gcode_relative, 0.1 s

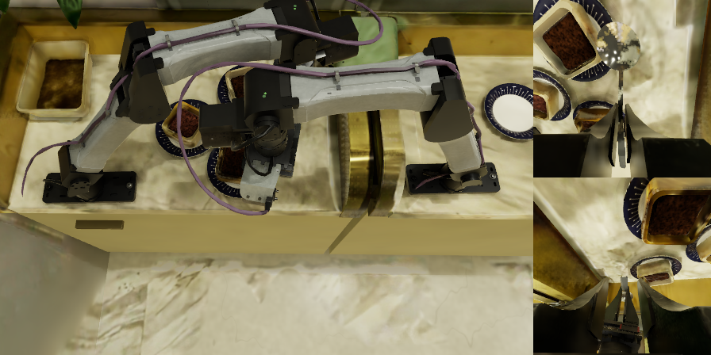R 47 -9 140, 13 -5 -99, 21 98 -2, 39. L 156 -29 114, 35 3 -93, -24 -96 -12, 8. Camera -287 16 830, 35 -1 -94, -2 -100 0

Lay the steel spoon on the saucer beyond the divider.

T1 G91 G1 X0.1 Y3.2 Z-0.4 A0.1 B-0.1 C0.3 S39.8
T2 G91 G1 X0.0 Y-1.4 Z0.0 A0.0 B0.0 C0.0 S0.0
